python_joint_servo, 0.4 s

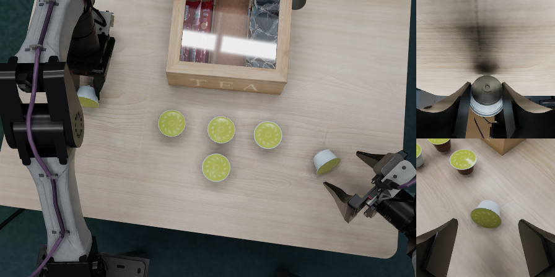R joints -33 76 25 -19 -71 -69, 248 -212 75, 61 74 -30, 77 -64 -1, 80. L joints 9 138 113 -83 -3 8, 347 298 29, -32 0 -95, 1 -100 0, 40. Camera 98 21 950, 20 3 -98, 14 -99 0
right.servo_j([-0.577, 1.326, 0.432, -0.339, -1.244, -1.208])
right.gripper.move(0.080)
left.servo_j([0.156, 2.416, 1.968, -1.447, -0.048, 0.137])
left.gripper.move(0.040)

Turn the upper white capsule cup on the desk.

left.servo_j([0.153, 2.436, 1.956, -1.529, -0.062, 0.140])
left.gripper.move(0.009)
